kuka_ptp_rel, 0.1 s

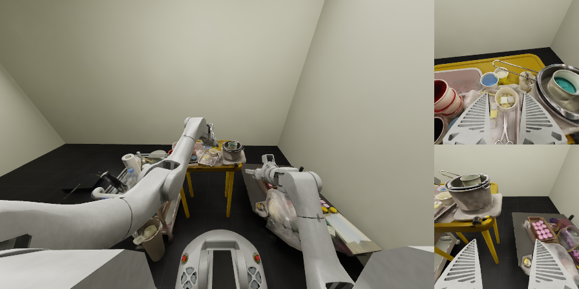R joints -77 1 0 -132 1 -75 -1, 432 -223 80, 76 1 -65, -1 -100 -2, 119. L joints 27 -7 12 -68 -12 68 11, 647 57 131, 68 -12 -72, -18 -98 -1, 73. Base. Camera -114 27 636, 84 -1 -55, -1 -100 0

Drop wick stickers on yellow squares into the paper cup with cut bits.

END
